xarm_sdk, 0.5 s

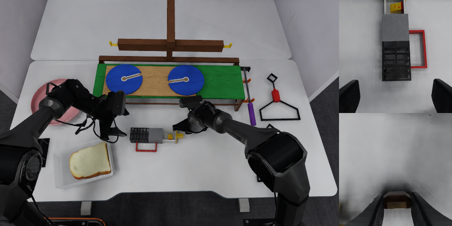R 370 -101 17, 22 4 -98, 17 -99 0, 28. L 342 144 120, -3 -53 -85, -100 5 0, 71. Camera 13 6 849, 45 -2 -89, -1 -100 2
right.set_servo_cartesian([369.8, -100.5, 16.7, -179.8, -12.7, 9.7])
right.set_gripper_position(241)
left.set_servo_cartesian([342.5, 143.6, 120.2, 179.7, -31.8, -92.8])
left.set_gripper_position(607)

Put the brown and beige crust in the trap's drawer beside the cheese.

right.set_servo_cartesian([363.5, -80.1, 64.4, -181.9, -10.5, 28.1])
right.set_gripper_position(151)
left.set_servo_cartesian([342.3, 143.7, 120.0, 179.7, -31.8, -92.8])
left.set_gripper_position(610)
